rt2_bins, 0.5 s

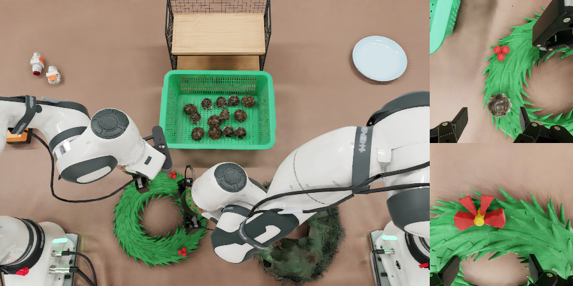R 92 126 32, -7 42 -91, -98 -19 -1, 89. L 188 230 94, -3 2 -100, -95 -30 2, 71. Camera -83 5 1051, 36 1 -93, -1 -100 -2

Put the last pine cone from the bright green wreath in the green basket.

0 128 128 128 128 128 128 0 128 128 112 128 127 127 51
